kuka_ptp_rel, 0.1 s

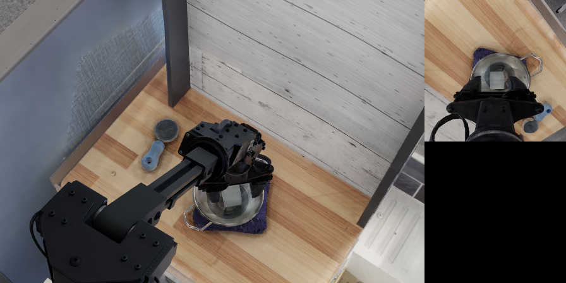R joints 4 17 24 3 48 -42, 312 17 49, 3 0 -100, -69 72 -2, 44. Camera 16 -155 858, 37 26 -89, 58 -82 0

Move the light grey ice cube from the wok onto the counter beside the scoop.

PTP_REL {A1 0.00, A2 0.47, A3 0.03, A4 0.04, A5 -0.55, A6 -0.03}
GRIP(42.8)
